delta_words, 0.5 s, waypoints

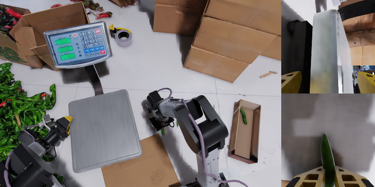R 82 882 259, 2 100 -1, 87 -1 49, 9. L -359 814 260, 54 23 81, 30 -95 6, 68. Camera 896, -2 89 45, 100 2 0

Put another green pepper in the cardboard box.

R up 64 tipaway 0 close 3 L close 1
